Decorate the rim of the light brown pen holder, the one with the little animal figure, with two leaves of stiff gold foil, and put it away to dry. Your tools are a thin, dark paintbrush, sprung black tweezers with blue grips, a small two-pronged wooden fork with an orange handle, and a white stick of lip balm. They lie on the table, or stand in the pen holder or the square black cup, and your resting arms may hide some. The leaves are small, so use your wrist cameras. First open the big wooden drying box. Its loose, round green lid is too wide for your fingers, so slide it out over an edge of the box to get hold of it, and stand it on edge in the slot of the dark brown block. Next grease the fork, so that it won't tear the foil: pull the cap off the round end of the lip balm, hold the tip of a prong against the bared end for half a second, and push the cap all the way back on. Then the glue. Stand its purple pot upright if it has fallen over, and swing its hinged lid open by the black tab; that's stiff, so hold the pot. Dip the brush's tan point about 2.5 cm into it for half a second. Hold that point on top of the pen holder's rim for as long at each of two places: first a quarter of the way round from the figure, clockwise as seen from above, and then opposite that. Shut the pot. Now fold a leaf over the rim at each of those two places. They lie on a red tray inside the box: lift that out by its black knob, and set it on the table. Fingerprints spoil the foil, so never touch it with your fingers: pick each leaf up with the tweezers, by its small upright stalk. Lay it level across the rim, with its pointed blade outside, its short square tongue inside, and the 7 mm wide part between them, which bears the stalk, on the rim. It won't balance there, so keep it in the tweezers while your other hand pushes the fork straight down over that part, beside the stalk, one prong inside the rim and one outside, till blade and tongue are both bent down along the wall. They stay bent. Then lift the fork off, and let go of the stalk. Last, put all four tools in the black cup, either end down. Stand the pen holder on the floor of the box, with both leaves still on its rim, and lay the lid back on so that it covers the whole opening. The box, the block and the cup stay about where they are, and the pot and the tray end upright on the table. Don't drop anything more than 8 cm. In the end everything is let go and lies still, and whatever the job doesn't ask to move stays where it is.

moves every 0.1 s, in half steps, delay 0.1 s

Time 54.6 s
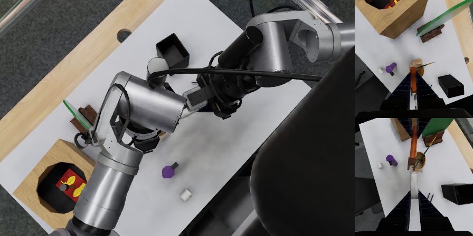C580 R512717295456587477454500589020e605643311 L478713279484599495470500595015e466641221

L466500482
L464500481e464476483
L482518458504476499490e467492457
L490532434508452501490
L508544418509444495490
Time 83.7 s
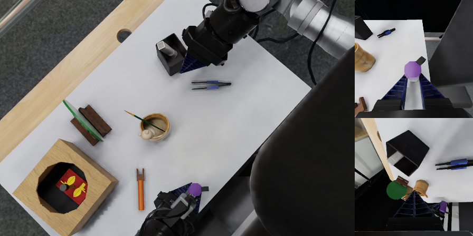C580 R502720319443577470580544460000e592652304 L513739246555555563576500435031e468643166

R514514437527448516500 L499530498
R514512440526446517500 L496522498
R515514439526446517500 L498510501
R514512440524448519500
R515514439526448520500
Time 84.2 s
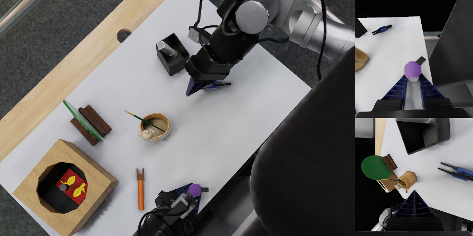C580 R507723303448577462576562521000e595652302 L514745245557554561573500432031e471647170

R515514442526446520500
R515512439523446520500
R515512442523446523500
R517514440521448524500
R517514440521448524500
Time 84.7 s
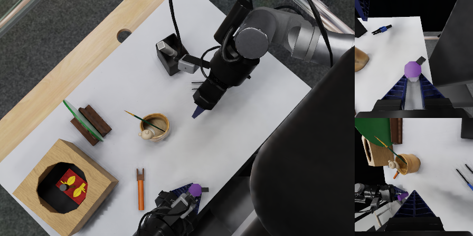C580 R511727289453576455540564566000e598652301 L514745245557554561573500432031e471647170

R515512439521448524500
R515512439520448525500
R517512437521448527500
R518514439519448528500
R517512437517448528500
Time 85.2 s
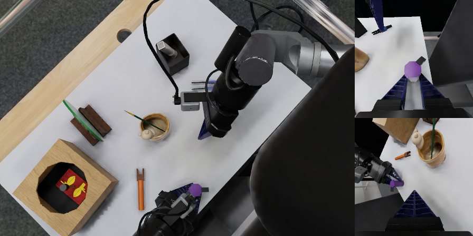C580 R515730275458575449487550585000e601651300 L514745245557554561573500432031e471647170

R517512440517448528500
R518512439518448530500e506502489
R517512440516448531500e505500493
R516512436515450532500
R517512440515450532500
